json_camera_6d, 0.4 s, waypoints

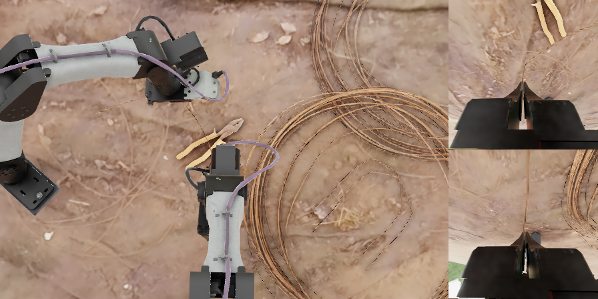R -30 182 1208, -17 31 94, 98 12 14, 0. L -141 -116 1288, 15 26 95, -2 97 -26, 1. Camera 1570, 0 -29 -96
{"right": {"position": [-0.030, 0.182, 1.208], "rotation": [0.069, -0.945, 0.320, 0.984, 0.118, 0.136], "gripper": 0.000}, "left": {"position": [-0.141, -0.116, 1.288], "rotation": [0.989, -0.019, -0.148, -0.020, 0.966, -0.259], "gripper": 0.001}}

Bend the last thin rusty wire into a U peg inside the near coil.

{"right": {"position": [-0.031, 0.178, 1.208], "rotation": [0.070, -0.952, 0.298, 0.983, 0.117, 0.142], "gripper": 0.000}, "left": {"position": [-0.159, -0.112, 1.288], "rotation": [0.991, -0.071, -0.115, 0.034, 0.954, -0.299], "gripper": 0.053}}
